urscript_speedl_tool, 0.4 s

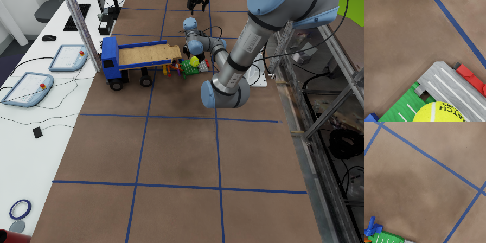R 101 738 1388, 2 100 -5, 86 0 51, 87. L 83 938 1164, 14 97 22, 84 1 -54, 87. Camera 998, 0 82 57, 100 0 0

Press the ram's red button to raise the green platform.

speedl(in_tool([-0.234, -0.078, -0.042, 0.09, -0.23, -1.27]), a=5) # right
rq_move(1) # right
speedl(in_tool([0.013, -0.007, -0.207, 0.11, 0.00, -0.18]), a=5) # left
rq_move(0) # left
